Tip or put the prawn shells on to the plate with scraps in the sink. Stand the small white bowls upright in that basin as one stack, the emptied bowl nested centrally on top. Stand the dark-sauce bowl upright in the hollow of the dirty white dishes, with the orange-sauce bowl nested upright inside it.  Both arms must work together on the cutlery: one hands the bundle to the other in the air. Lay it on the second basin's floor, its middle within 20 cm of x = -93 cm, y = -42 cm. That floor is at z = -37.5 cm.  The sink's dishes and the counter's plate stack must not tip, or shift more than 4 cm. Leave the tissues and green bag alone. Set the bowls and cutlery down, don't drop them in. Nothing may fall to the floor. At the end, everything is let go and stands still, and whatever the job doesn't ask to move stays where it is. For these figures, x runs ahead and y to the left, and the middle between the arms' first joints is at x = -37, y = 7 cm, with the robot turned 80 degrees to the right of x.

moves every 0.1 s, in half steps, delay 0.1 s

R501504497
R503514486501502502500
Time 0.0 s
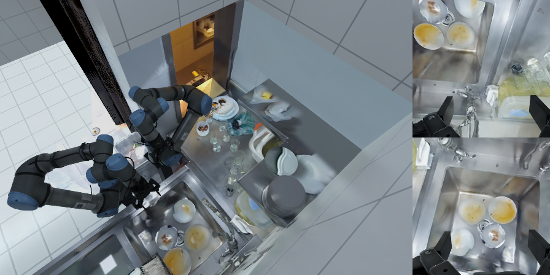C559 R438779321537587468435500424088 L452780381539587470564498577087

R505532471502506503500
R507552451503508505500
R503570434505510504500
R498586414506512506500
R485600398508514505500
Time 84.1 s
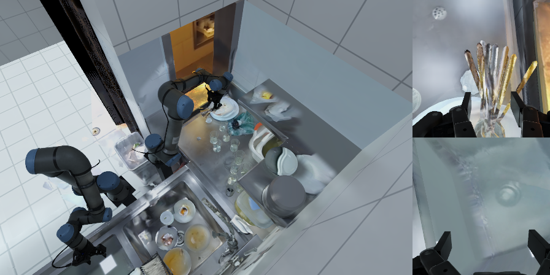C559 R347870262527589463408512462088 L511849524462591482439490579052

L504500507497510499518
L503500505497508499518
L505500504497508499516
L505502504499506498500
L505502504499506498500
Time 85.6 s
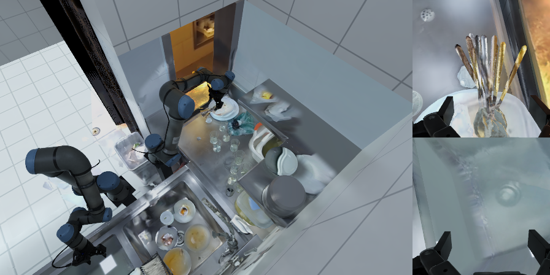C559 R347870262527589463408512462088 L514848528461591485451493587087

hold
hold
hold
L488510500
L479516501
L474520500
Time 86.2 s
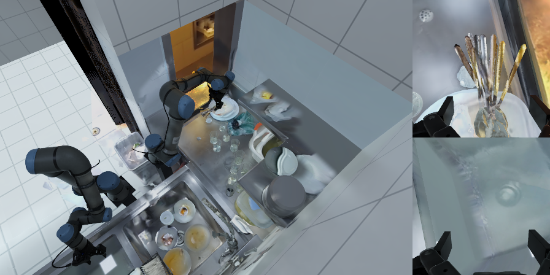C559 R347870262527589463408512462088 L512850528461591485451494587087

L477520501
L482524497
L483526496
L487526494
L486528497
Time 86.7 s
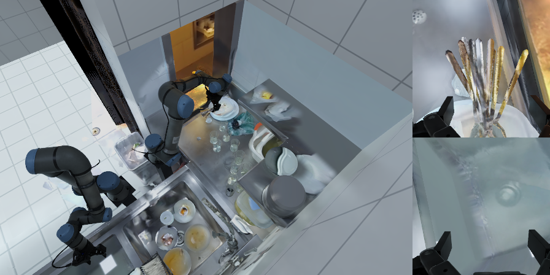C559 R347870262527589463408512462088 L509855527461591485451494587087

L486528497
L486530497
L488526496
L489520498
L492516498
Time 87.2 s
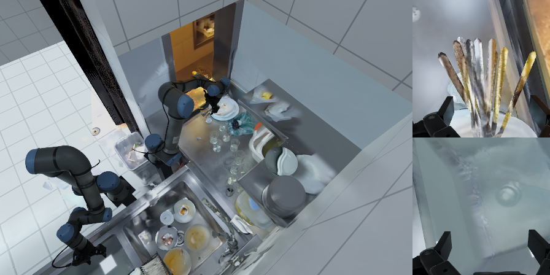C559 R347870262527589463408512462088 L506861526461591485451494587087

L492514498
L494508499
L497504499
L499500498500500500488
L497500495500500500488
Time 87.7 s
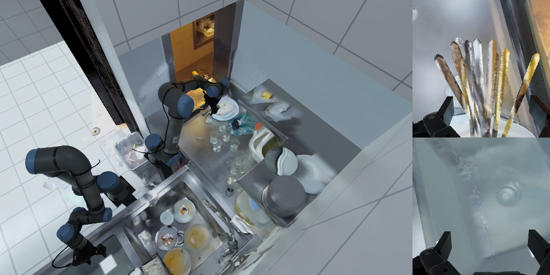C559 R347870262527589463408512462088 L505862526461591485451494587087

L497500492500500500477
L497498492500500500488
L499498491500500500477
L497498492500500500488
L498498494500500500460
